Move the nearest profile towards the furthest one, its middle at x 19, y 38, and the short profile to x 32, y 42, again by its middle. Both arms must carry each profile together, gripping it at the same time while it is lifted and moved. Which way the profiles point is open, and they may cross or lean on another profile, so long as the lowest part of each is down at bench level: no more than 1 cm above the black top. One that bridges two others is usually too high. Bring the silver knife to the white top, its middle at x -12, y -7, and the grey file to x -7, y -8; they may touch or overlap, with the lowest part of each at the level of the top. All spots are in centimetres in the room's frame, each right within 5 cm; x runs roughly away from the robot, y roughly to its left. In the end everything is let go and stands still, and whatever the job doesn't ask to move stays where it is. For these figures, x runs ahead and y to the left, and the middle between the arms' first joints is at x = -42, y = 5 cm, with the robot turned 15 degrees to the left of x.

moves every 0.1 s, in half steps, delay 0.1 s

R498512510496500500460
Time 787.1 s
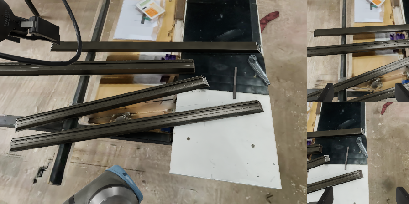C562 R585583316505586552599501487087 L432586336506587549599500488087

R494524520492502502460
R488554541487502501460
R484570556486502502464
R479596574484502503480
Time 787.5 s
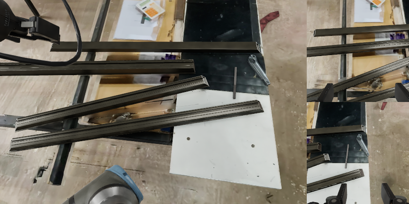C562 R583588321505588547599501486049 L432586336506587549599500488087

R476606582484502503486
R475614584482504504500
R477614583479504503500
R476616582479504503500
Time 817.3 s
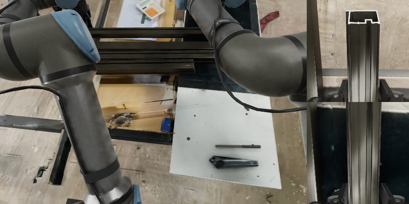C562 R552684434500600500506500600052 L412684443500600500506500600053

R500486500 L499484498
R500472500 L499472498
R497436499500500500531 L499436498500500500531
R498408501500500500531 L498412501500500500531
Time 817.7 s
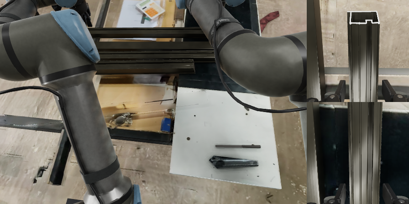C562 R552682433500600500506500600056 L412682442500600500506500600057

R491382486500500500530 L493384485500500500530
R486374474502500499517 L487378471500500500517
R477390455 L480392452
R473416446 L477418445
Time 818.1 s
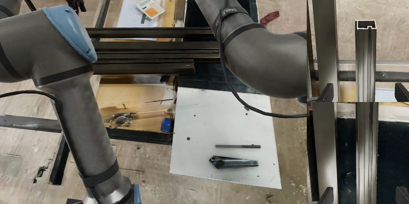C562 R551663430500600500506500600087 L410662439500600500506500600087

R476450454 L480452452
R480464467 L484468465
R489484485 L492488484
R493490494 L497492493
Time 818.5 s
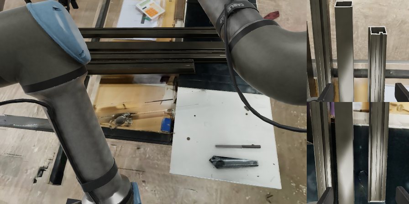C562 R547654423500600500506500600087 L407654432500600500506500600087

R496494502
R496494502
R497496499
R497496499
R497496499
R496494502
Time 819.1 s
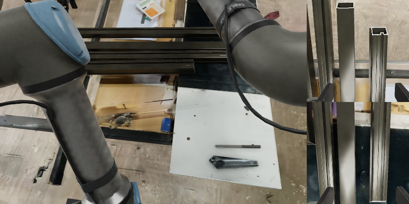C562 R547654422500600500506500600087 L407653431500600500506500600087

R496494502
R496494502
R496496502
R496496502
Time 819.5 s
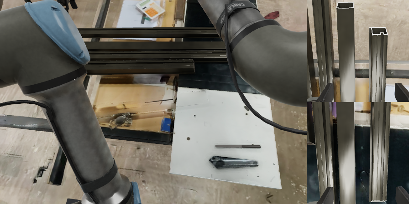C562 R547654422500600500506500600087 L407653431500600500506500600087

R498496501
R498496501
hold
hold
